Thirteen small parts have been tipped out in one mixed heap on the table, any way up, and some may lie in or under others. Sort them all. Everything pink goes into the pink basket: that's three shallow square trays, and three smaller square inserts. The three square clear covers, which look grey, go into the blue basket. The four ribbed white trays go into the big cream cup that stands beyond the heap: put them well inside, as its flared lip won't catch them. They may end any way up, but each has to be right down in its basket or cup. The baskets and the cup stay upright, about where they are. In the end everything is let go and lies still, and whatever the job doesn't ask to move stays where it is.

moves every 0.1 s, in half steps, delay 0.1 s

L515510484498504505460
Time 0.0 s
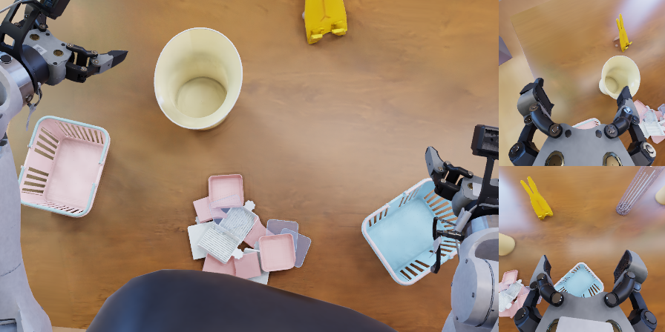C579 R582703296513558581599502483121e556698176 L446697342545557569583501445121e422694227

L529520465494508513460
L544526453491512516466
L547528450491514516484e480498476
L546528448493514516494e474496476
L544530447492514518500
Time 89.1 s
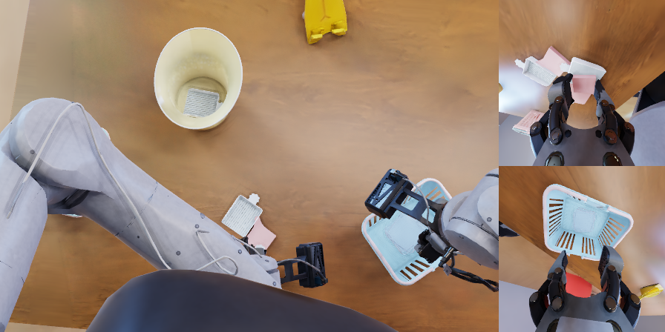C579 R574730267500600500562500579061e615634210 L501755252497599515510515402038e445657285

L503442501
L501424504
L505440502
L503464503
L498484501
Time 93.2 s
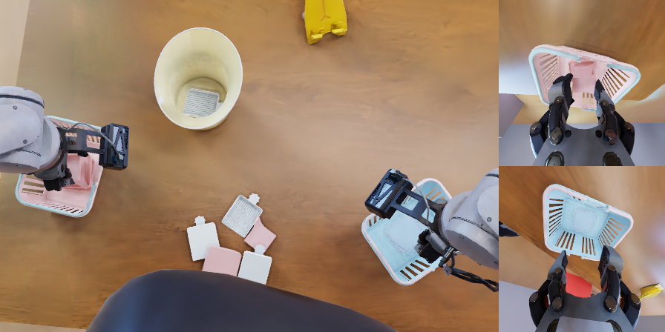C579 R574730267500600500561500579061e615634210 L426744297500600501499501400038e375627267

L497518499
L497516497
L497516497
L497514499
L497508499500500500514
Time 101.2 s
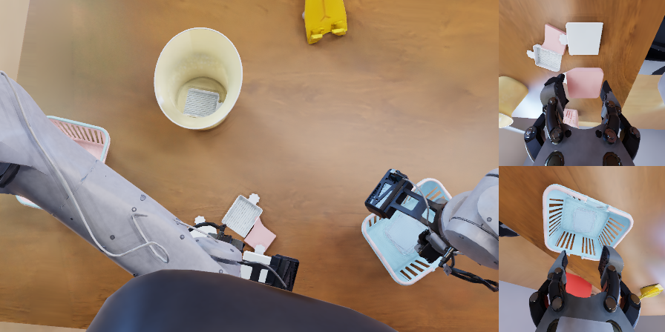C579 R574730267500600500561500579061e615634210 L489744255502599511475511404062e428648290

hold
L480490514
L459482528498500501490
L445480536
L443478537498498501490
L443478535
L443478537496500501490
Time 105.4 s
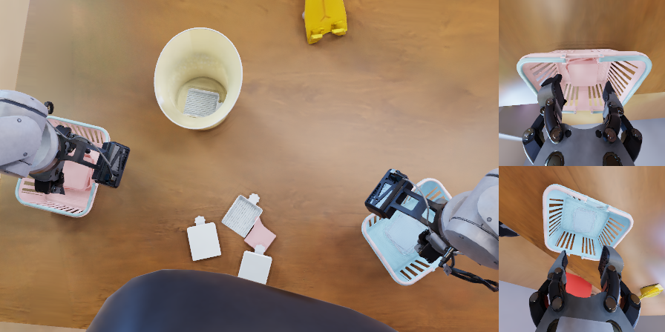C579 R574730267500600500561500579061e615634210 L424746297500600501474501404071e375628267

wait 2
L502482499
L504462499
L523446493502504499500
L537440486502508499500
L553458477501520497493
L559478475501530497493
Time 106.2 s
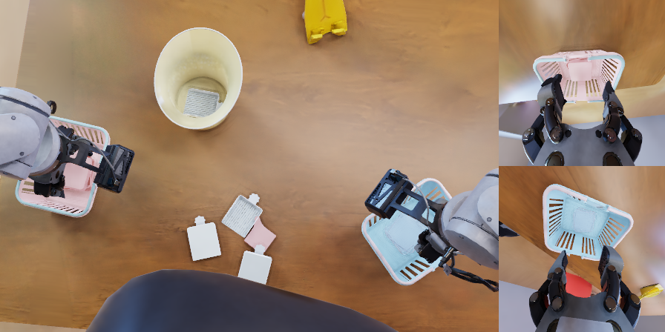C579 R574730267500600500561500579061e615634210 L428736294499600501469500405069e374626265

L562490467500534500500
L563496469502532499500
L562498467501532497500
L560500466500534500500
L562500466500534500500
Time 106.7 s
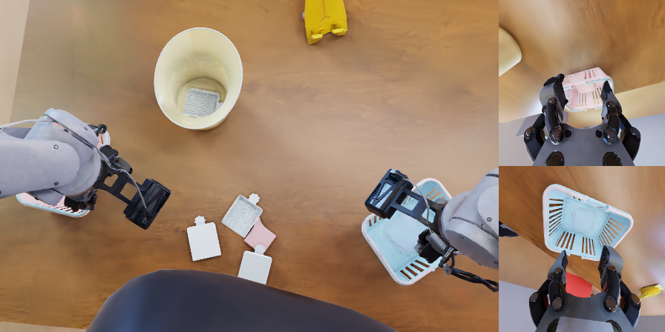C579 R574730267500600500561500579061e615634210 L444734287500600502444502417064e380627273

L564502465500534500500e541524534
L562504466500534500500e543526535
L563508463499532498500
L560512466500532500500
L558516467500534500500
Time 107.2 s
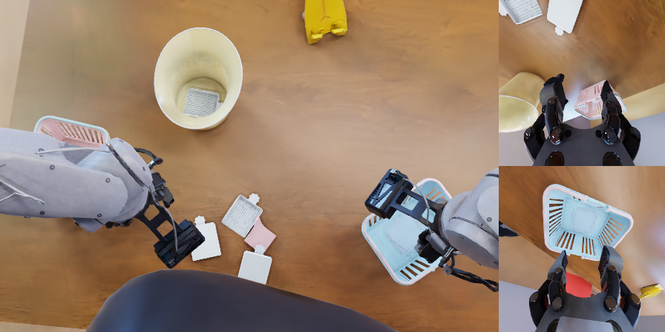C579 R574730267500600500561500579061e615634210 L460736279501600502422502438064e392632282

L557520470500534500500
L557524470500532500500
L534516483500518500500
L526516484500516500500
L528520485500520500500e550500517
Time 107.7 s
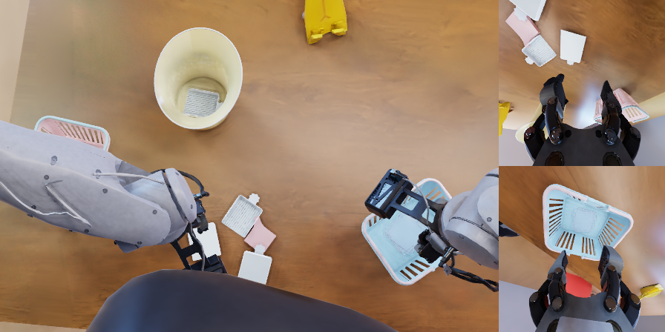C579 R574730267500600500561500579061e615634210 L472740272501600502409502459064e406637289

L531522480498520501500e557498519
L516512496503512501500
L512510498502508499500
L513512495500510500500
L512514491501510502500e536492510
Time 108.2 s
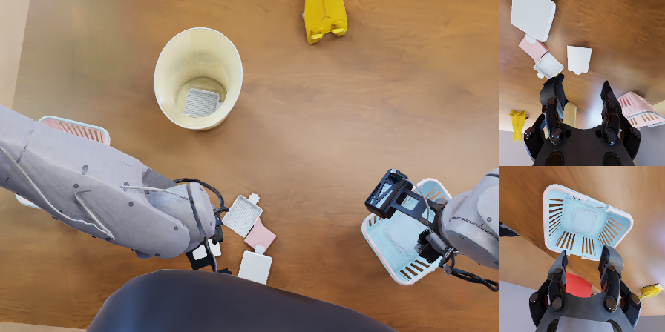C579 R574730267500600500561500579061e615634210 L478744269502600501404502471064e415638291

L510512492501508502500e536486510
L508508499500508500500
L509508501502506499500
L507510497503506501500
L506510493500506500500e530490506
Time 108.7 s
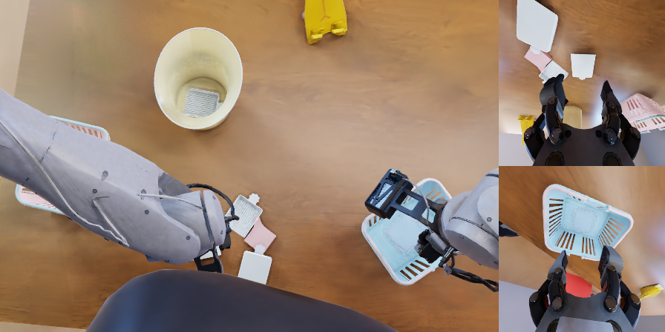C579 R574730267500600500561500579061e615634210 L481746268502600501403502477064e421637293

L501506497e521486505
L498500507
L500500504
hold
hold
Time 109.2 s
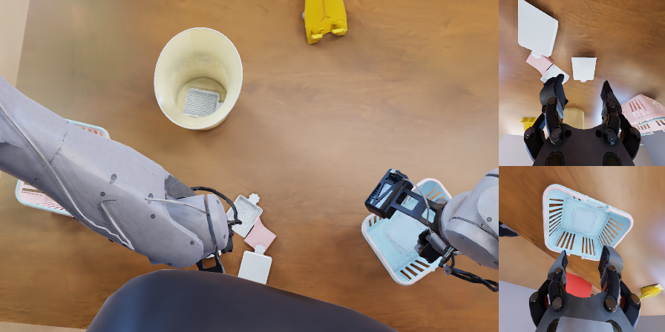C579 R574730267500600500561500579061e615634210 L482747267502600501402502479064e425637293

hold
L501518502
L500538500
L497548497
L498546494499502503500
L499536496
L499526496
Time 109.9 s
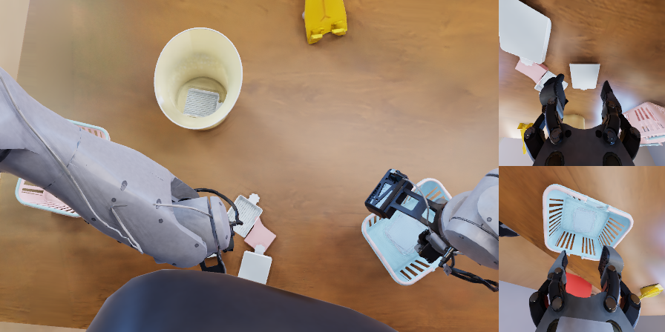C579 R574730267500600500561500579061e615634210 L482756268502600501402502480064e427641293

L499518498
L499514498
L500508496500500500466
L499504496500500500466e511494502
L499500496500500500478e510490503
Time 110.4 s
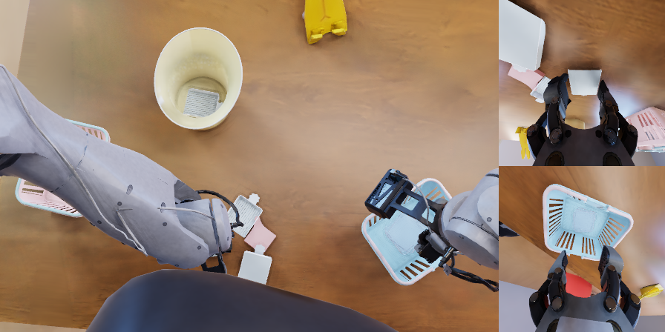C579 R574730267500600500561500579061e615634210 L482760268501600502402502480051e428644292

L499500498498500501481
L499500498498500501481
L499498498500500500481
L499484498
L499470498
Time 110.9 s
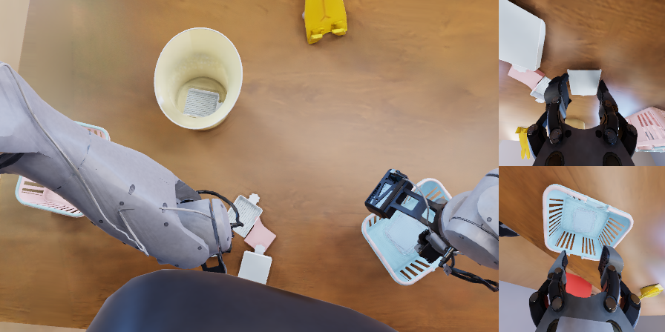C579 R574730267500600500561500579061e615634210 L482759267501600501402501480050e429642293

L501442504
L503422503
L507438502
L505462502
L501484502
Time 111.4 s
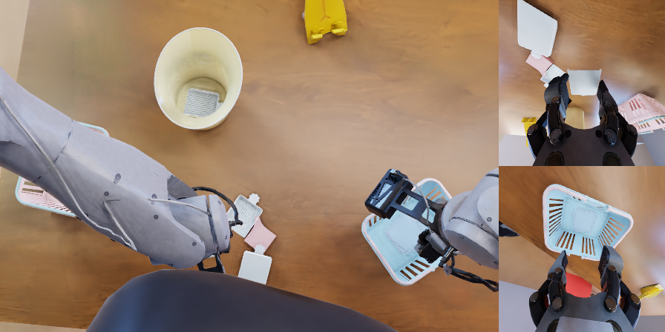C579 R574730267500600500561500579061e615634210 L482746267501600501402501480050e426634294

L503494503
L503498501e505490502
hold
hold
hold
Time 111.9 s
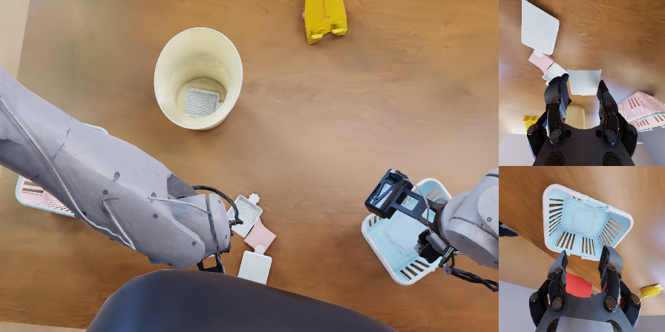C579 R574730267500600500561500579061e615634210 L482745267501600501402502480050e426632294

hold
L500484522500486500490
L500470545500474500490
L503462563502468499490
L503462563502466499490
L504460565501466497490
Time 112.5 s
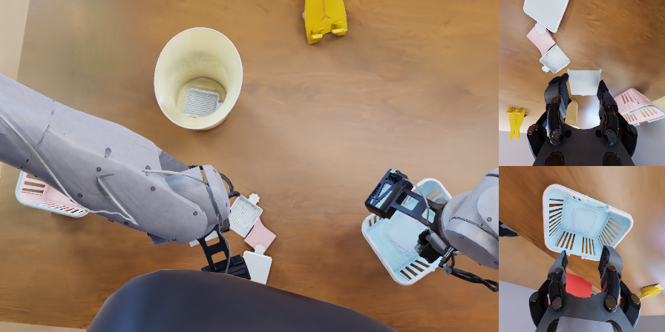C579 R574730267500600500561500579061e615634210 L481739275500600500407500462050e422628294

L504460565501468497490
L504462565504466499490
L504462565503466501490
L502466566502468499490
L501470570504468499490
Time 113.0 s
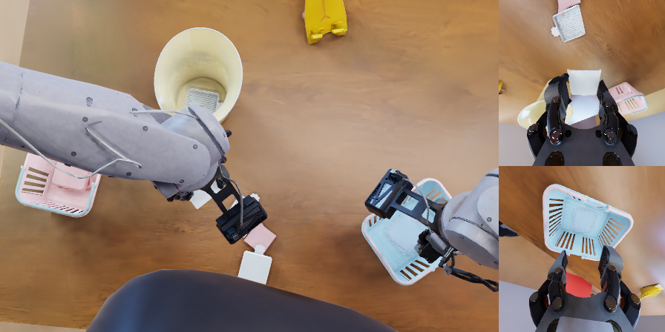C579 R574730267500600500561500579061e615634210 L481730290500600500423500436050e417622294

L501476570502466499490
L502478572502466499490
L501482575502466499490
L500486573502466499490
L503494574502466499490e505516502
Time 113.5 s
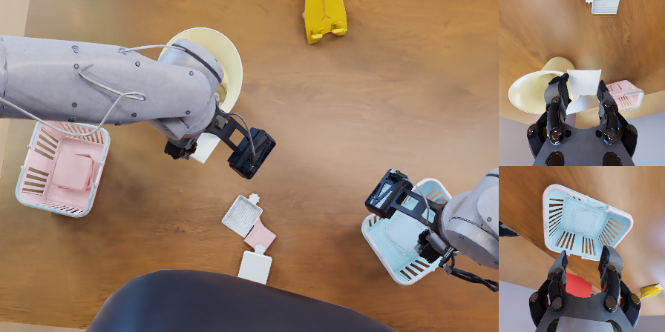C579 R574730267500600500561500579061e615634210 L481725307500600501446501416050e416620293

L502498572500466500490e510522503
L502512566500466500490
L502518566501466502490
L501536553500476500490
L501548547502484499490
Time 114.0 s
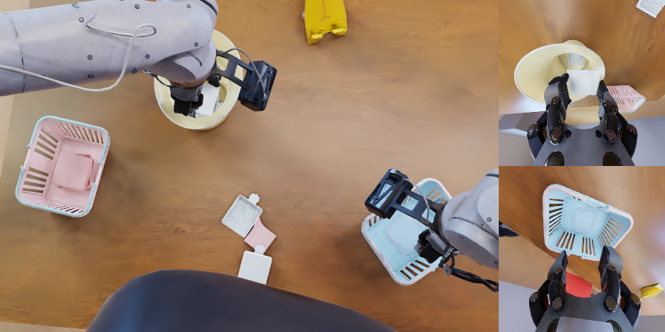C579 R574730267500600500561500579061e615634210 L481727324500600501473501404050e420624294

L497562527500492500490
L499566515
L497544503
L497538499e509534496
L500540500e511536496
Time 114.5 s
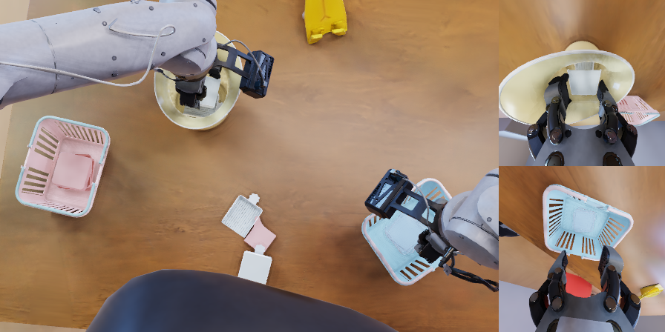C579 R574730267500600500561500579061e615634210 L481740330500600502478502402050e426633294

L502542495
L503528497
L501522497
L499520498
L499520498
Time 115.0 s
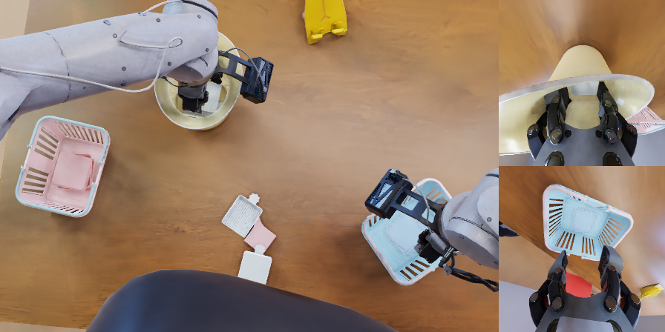C579 R574730267500600500561500579061e615634210 L481747330500600502478502402050e428638293

L499518498
L499516498
L499516498
L499516498
L499512498
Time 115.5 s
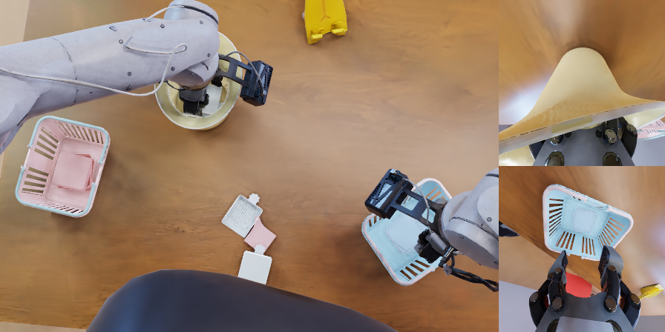C579 R574730267500600500561500579061e615634210 L481751330500600502478502402050e429641293

L499506498499500503514
L500502500499500503509
L502502499500502500506
hold
hold
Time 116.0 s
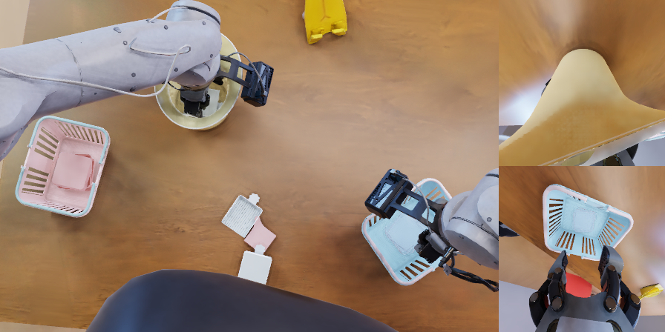C579 R574730267500600500561500579061e615634210 L481752330500600501478501402058e430641293

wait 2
L499482498
L499464498
L503434503
L507412502
L514406491
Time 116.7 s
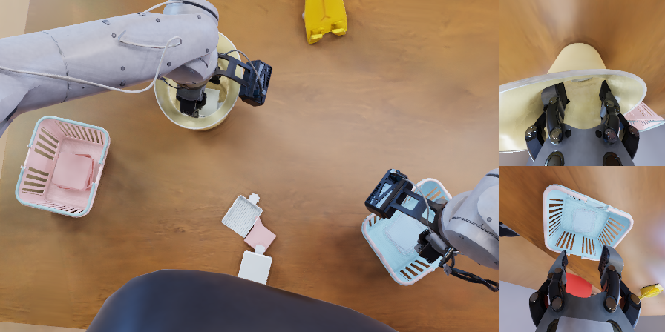C579 R574730267500600500561500579061e615634210 L480744328499600500478500403058e426636294

L515412477502504499500
L517432461502520499506e470474499
L521448455502534499506e475484497
L523466444500536500500
L523476442502536499500
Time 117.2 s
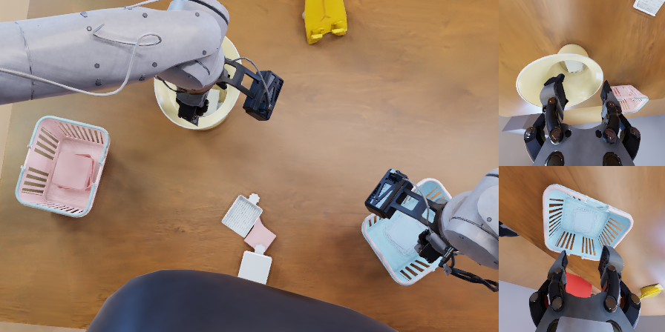C579 R574730267500600500561500579061e615634210 L483727320498600501462501407063e420628294

L522486440502536499500
L521494436502536499500
L520500435501536502500
L522502434501538502500
L523506438501538502500
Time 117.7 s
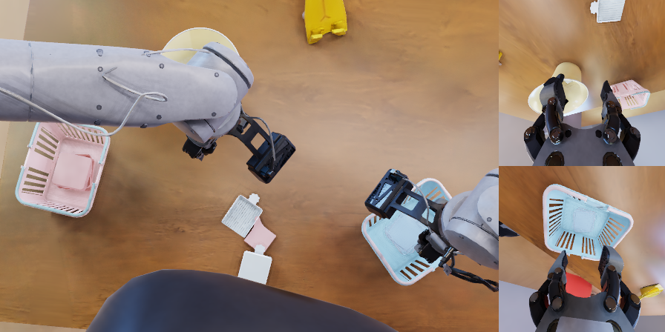C579 R574730267500600500561500579061e615634210 L488725304498600503435501424064e420626294

L521510436501536502500
L520514435501536502500
L519516433501536502500
L520520435501536502500
L518524435500538500500
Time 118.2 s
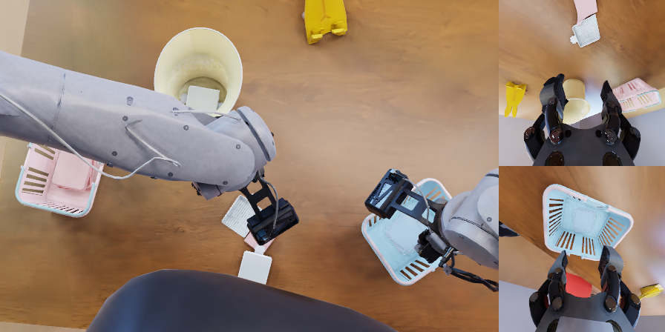C579 R574730267500600500561500579061e615634210 L494728289498600506414501449064e427628295

L518526435498538501500
L516528436499536503500e549506500
L518530440501536502500e557502497
L517530444503536503500
L517532444501536504500
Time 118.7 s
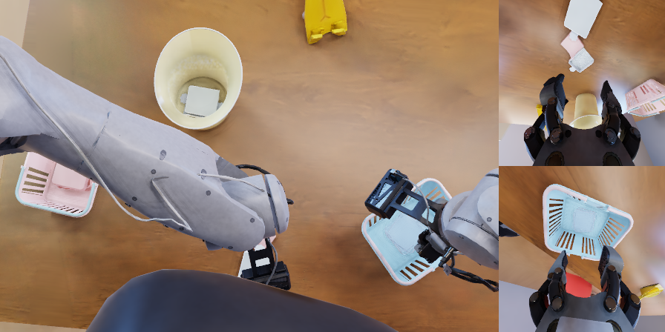C579 R574730267500600500561500579061e615634210 L499735273499600507402500480064e437631294

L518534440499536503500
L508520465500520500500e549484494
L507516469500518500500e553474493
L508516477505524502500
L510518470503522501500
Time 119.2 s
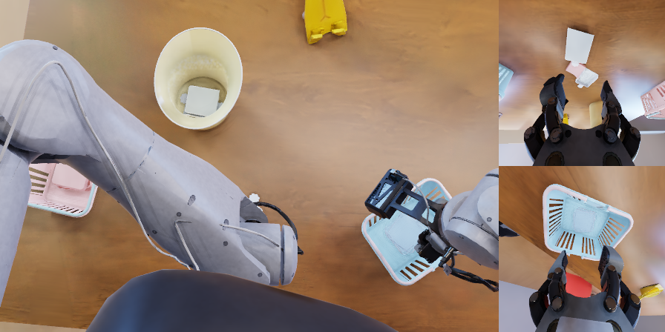C579 R574730267500600500561500579061e615634210 L502741262500600508400499505064e449632293

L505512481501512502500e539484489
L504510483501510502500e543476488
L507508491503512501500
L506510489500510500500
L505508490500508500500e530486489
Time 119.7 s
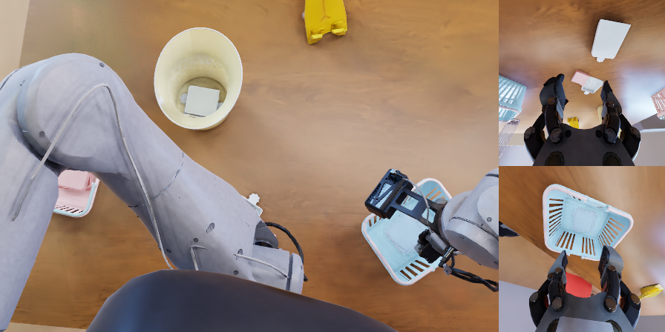C579 R574730267500600500561500579061e615634210 L504744256500600508401498517064e458630290

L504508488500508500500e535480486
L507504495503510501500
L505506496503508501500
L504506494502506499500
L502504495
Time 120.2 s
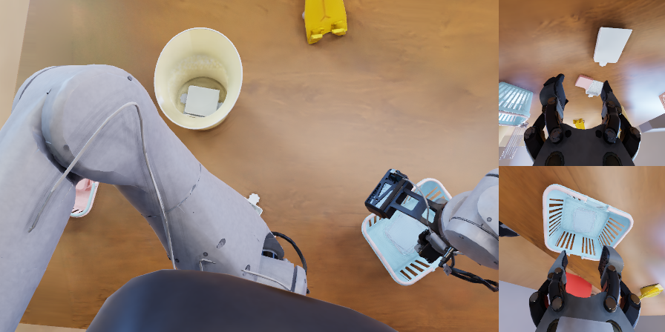C579 R574730267500600500561500579061e615634210 L505746254500600508403498524064e464628288

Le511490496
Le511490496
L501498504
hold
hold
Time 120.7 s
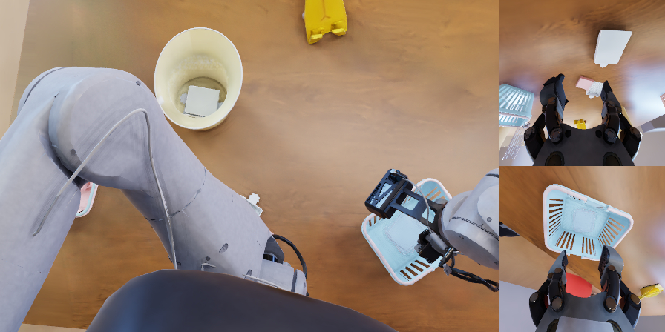C579 R574730267500600500561500579061e615634210 L505746253500600509403498525064e465628287

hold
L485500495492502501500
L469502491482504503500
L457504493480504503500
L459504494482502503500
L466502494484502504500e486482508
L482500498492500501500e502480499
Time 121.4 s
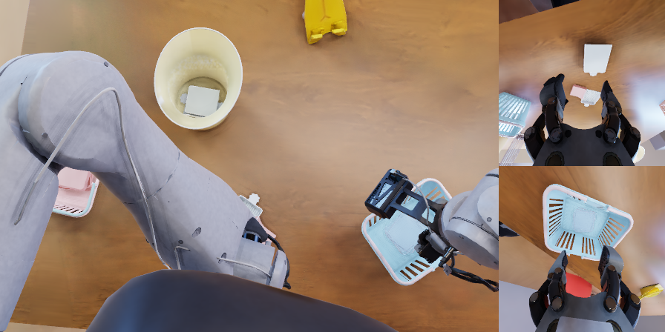C579 R574730267500600500561500579061e615634210 L497747250499600493404501528064e458626290

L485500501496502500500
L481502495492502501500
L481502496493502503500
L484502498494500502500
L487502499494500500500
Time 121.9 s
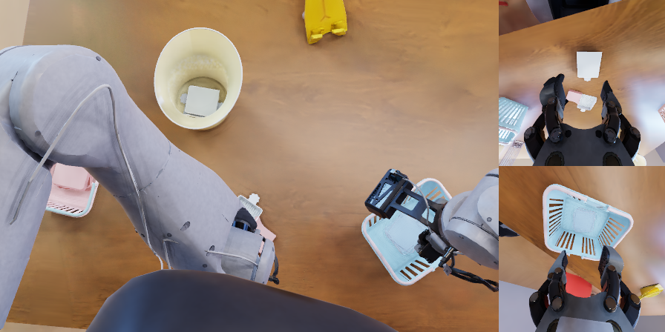C579 R574730267500600500561500579061e615634210 L493747249497599486404502529064e457624291

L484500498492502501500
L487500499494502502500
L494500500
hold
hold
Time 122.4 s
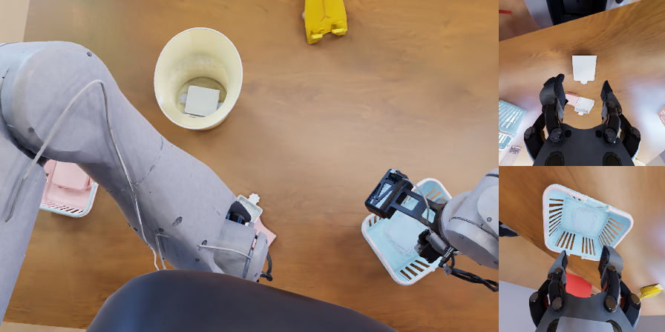C579 R574730267500600500561500579061e615634210 L491747248496598482405502530064e455624291

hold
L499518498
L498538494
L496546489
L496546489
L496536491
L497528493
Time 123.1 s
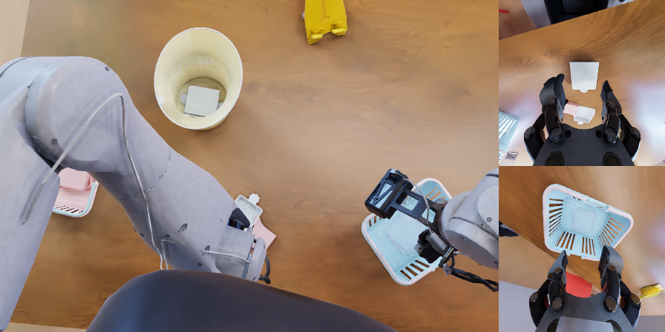C579 R574730267500600500561500579061e615634210 L490756247497598482405502530064e457630290

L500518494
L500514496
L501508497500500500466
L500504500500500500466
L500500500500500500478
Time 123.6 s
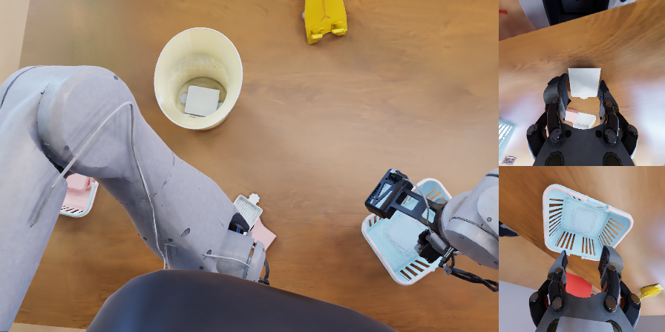C579 R574730267500600500561500579061e615634210 L490760246496598482405502530052e458633290

L500500500500500500480
L500500500500500500480
L500498500500500500480
L500484500
L499470498
L502444499e479464512
L503424501e473448513
L506438500
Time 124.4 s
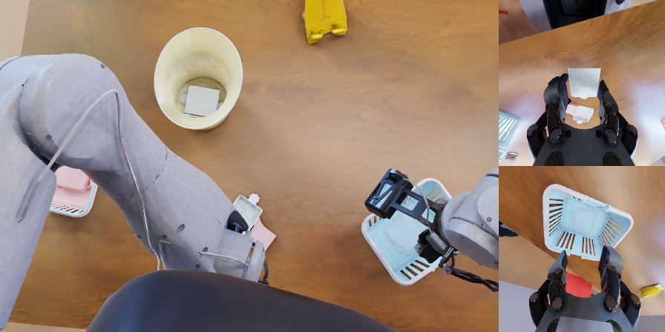C579 R574730267500600500561500579061e615634210 L489752246496598482404501529051e456629291

L504462499
L503484501
L503494501
hold
hold
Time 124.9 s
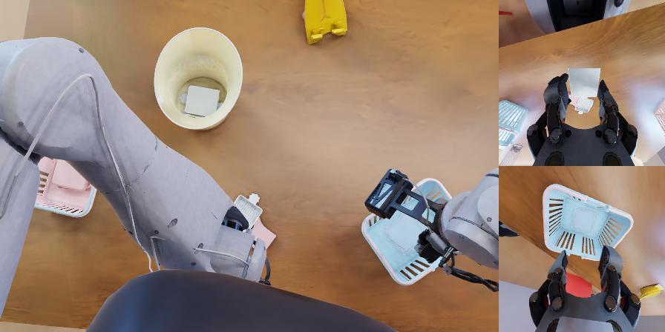C579 R574730267500600500561500579061e615634210 L490745246496598482404502530051e453623292

L499490524500486500490
L496482551503472501490
L494478569505466502490
L497476570505466502490
L497476572507466502490
L496476572507466502490
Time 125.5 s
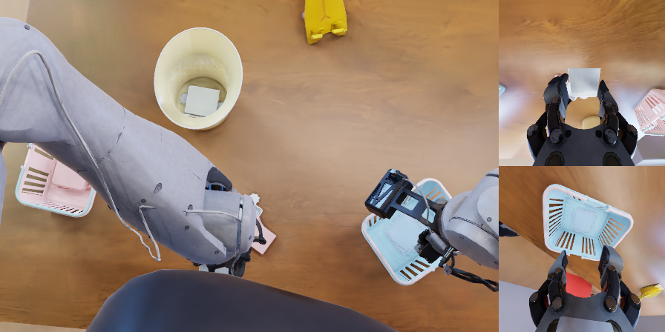C579 R574730267500600500561500579061e615634210 L488740259498599484400499504051e444618294

L495476570504466500490
L496476572506466500490
L494476573507464502490
L494476573505464502490
L494476575505466502490
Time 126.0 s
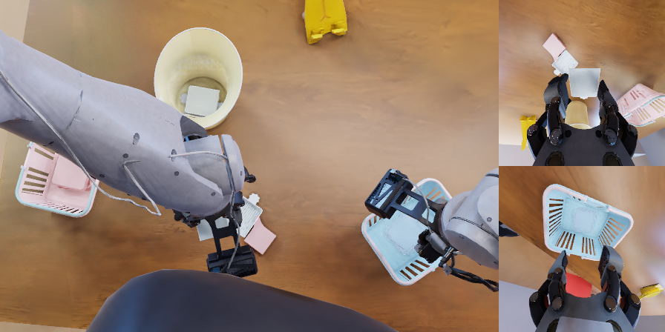C579 R574730267500600500561500579061e615634210 L486735277501599488404498473051e435613294

L494476573505466502490
L493476571505466502490
L491478572507466502490
L492478574508464503490
L492478574505464502490
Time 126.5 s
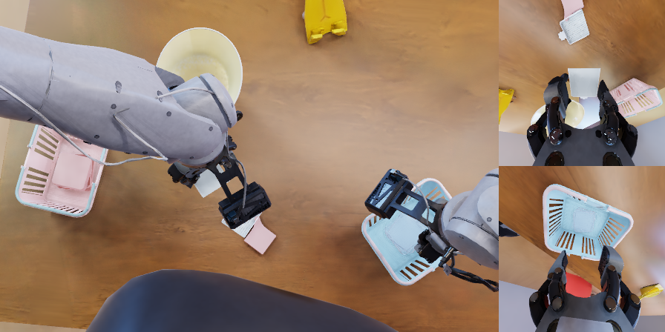C579 R574730267500600500561500579061e615634210 L484729294502600493417498444051e429608294

L494476573505466502490
L489476573506466504490
L491478572505466502490
L491480572505466502490
L489490573506466504490
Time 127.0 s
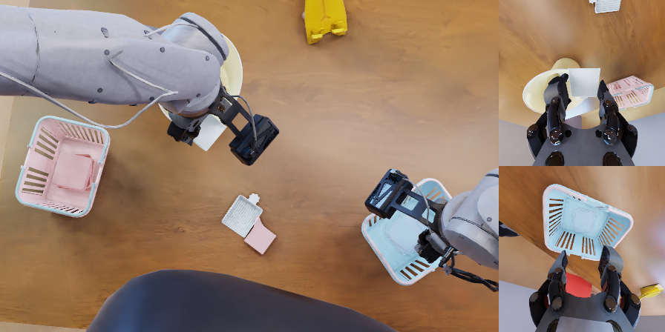C579 R574730267500600500561500579061e615634210 L483723312502600497439499421051e428606293

L490498575508466503490
L493522565505472502490
L491542555503478501490e512548510
L492560535501488502490e512560510
L496568519
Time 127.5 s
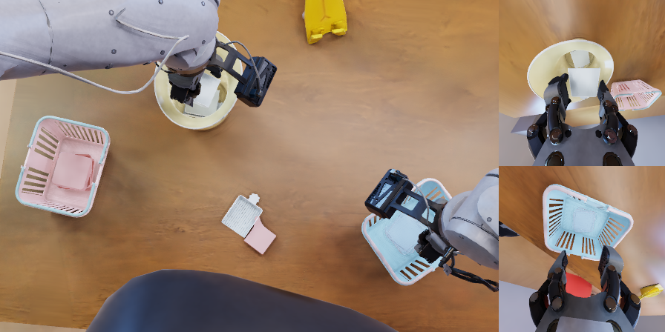C579 R574730267500600500561500579061e615634210 L480727328500600502460502408051e431611294

L501544504
L502538499
L501540502
L499544496
L499530498
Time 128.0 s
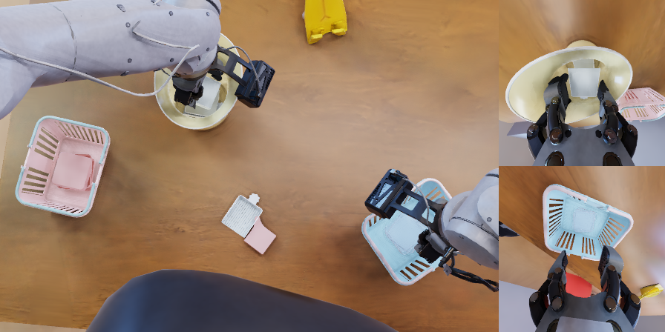C579 R574730267500600500561500579061e615634210 L480738330500600501461501408051e434621295

L500524500
L500524500
L497522499
L497518499
L500516500
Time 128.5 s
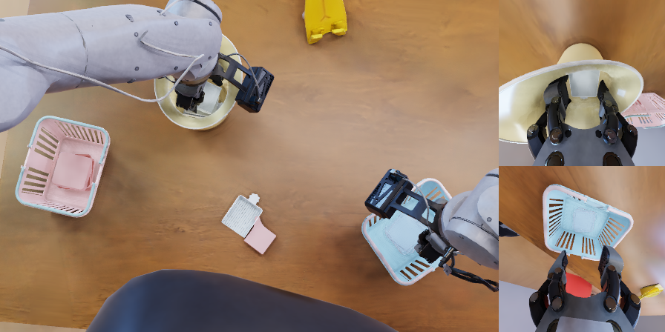C579 R574730267500600500561500579061e615634210 L480744330500600501461501408051e436625295

L500518500
L500518500
L497512499
L499506498500500500514
L500502500500500500510
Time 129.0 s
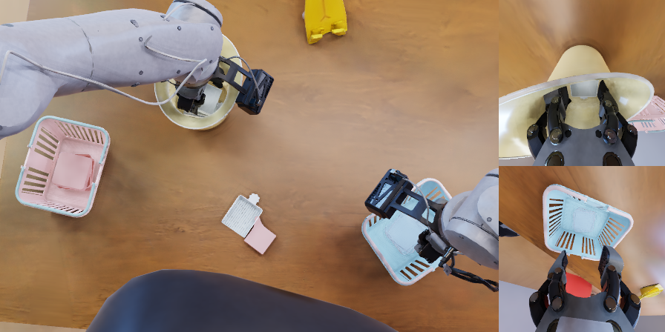C579 R574730267500600500561500579061e615634210 L481747330500600501461501408052e437628295

L500502500500500500506
hold
hold
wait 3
L498482501
L498464501
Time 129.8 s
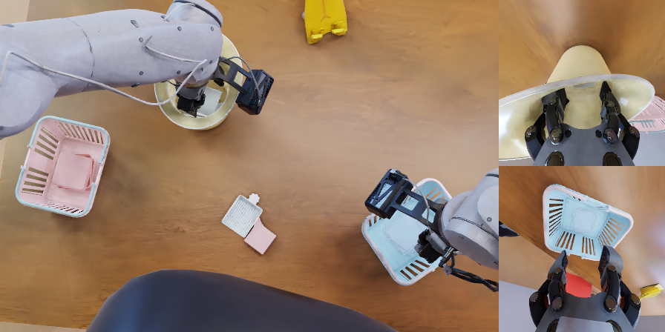C579 R574730267500600500561500579061e615634210 L480747330500600501461501408060e437627295

L500432500
L503410497
L513408484
L519418467
L526448449499506498495e477468496
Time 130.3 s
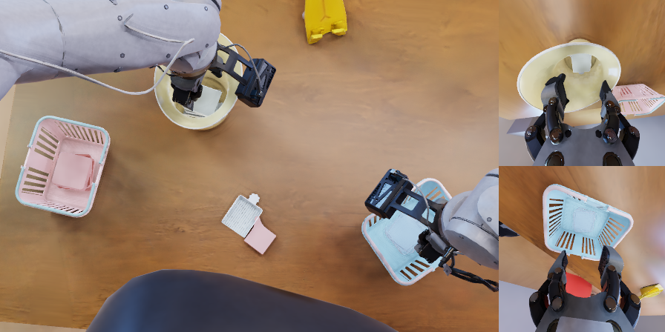C579 R574730267500600500561500579061e615634210 L481730327499600501462501408060e432615295

L530470444499508498495e484486498
L531488435499508498500
L531494435500508500500
L529500435500508500500
L531502435500508500500
